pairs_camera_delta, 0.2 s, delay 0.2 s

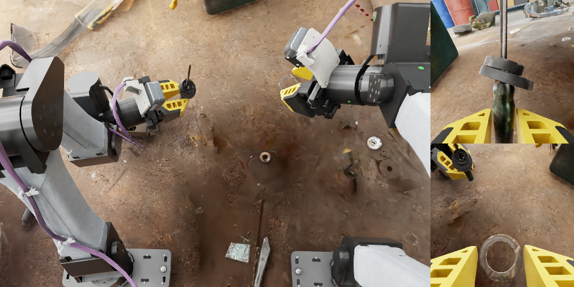R 133 -104 576, -60 -17 78, 49 -85 20, 37. L -69 -98 687, 93 -33 18, 36 92 -15, 17. Camera 683, -6 -36 -93

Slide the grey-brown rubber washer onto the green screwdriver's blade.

R: position x=-98 y=-4 z=-98 rotation rx=+3.8 ry=-6.5 rz=+4.0 grip=-5 | L: position x=+0 y=+0 z=+0 grip=-17
